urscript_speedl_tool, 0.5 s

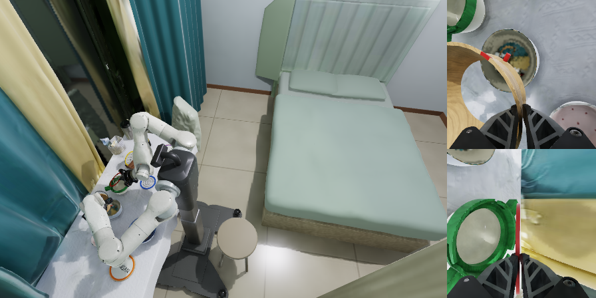R -691 1358 849, -82 56 13, -55 -83 10, 4. L -733 1354 604, -21 95 23, 64 31 -70, 3. Camera 1519, 0 78 63, 100 0 0

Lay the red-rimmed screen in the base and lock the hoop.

speedl(in_tool([0.001, -0.035, 0.018, -0.12, 0.00, 0.00]), a=5) # right
rq_move(255) # right
speedl(in_tool([0.000, 0.000, 0.000, 0.00, 0.00, 0.00]), a=5) # left
rq_move(255) # left
